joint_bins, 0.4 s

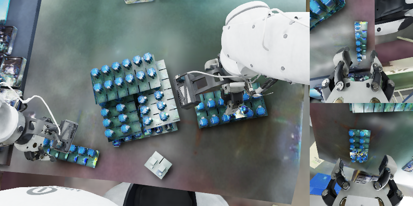R joints -136 57 111 -104 -31 -37 11, 369 -222 132, -5 20 -98, 96 28 0, 113. L joints -43 -68 79 -126 22 -10 -6, 228 196 101, -13 -21 -97, -98 18 9, 55. Camera 146 -200 843, 25 18 -95, 5 -98 -17

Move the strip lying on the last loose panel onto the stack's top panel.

129 119 122 128 116 126 122 239 128 128 128 128 128 128 128 115
